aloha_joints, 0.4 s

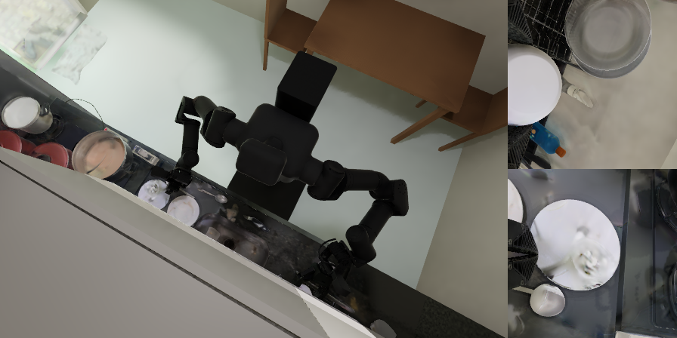R joints 30 -45 -2 -131 -98 -19 -81, 322 -440 82, 34 -42 -84, -93 -25 -25, 0. L joints 47 51 53 -141 104 29 27, 440 357 331, 91 -14 -39, 3 -92 40, 90. Camera 280 71 1357, -22 -12 -97, -47 88 0
[0.817, 0.892, 0.928, -2.460, 1.821, 0.500, 0.465, 0.95, 0.517, -0.783, -0.029, -2.286, -1.709, -0.325, -1.410, 0.00]

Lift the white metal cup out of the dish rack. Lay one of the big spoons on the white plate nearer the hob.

[0.811, 0.891, 0.856, -2.484, 1.859, 0.458, 0.495, 0.53, 0.513, -0.784, -0.040, -2.280, -1.748, -0.318, -1.416, 0.30]
